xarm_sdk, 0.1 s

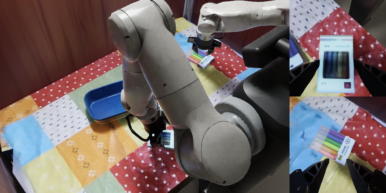R 474 -329 80, 18 -25 -95, -81 -59 1, 44. L 245 99 60, -24 -25 -94, -73 69 0, 74. Camera -119 460 933, 50 -38 -78, -60 -80 0
right.set_servo_cartesian([473.5, -328.5, 80.1, 179.7, -17.8, -53.7])
right.set_gripper_position(453)
left.set_servo_cartesian([244.8, 99.4, 59.9, -179.7, -20.3, -133.6])
left.set_gripper_position(765)

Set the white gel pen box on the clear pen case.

right.set_servo_cartesian([467.8, -319.7, 79.6, 179.8, -17.8, -48.3])
right.set_gripper_position(455)
left.set_servo_cartesian([259.2, 81.8, 59.1, -179.7, -20.3, -128.6])
left.set_gripper_position(338)
